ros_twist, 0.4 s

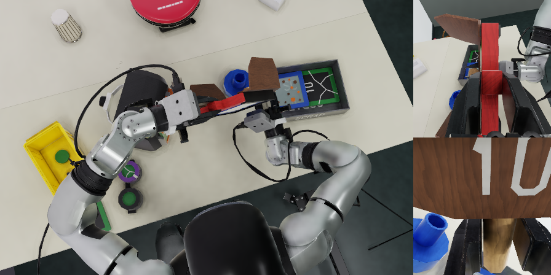R 360 -197 140, 98 0 17, -12 -76 64, 22. L 290 -56 297, 5 -94 -33, -98 1 -18, 17. Camera 81 20 955, 23 -7 -97, -28 -96 0

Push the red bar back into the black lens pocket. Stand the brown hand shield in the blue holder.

right_twist: {linear: {x: -0.001, y: -0.002, z: 0.000}, angular: {x: 0.00, y: 0.00, z: 0.00}}
right_gripper: {position: 0.000}
left_twist: {linear: {x: 0.003, y: -0.014, z: -0.016}, angular: {x: 0.00, y: -0.01, z: 0.00}}
left_gripper: {position: 0.000}
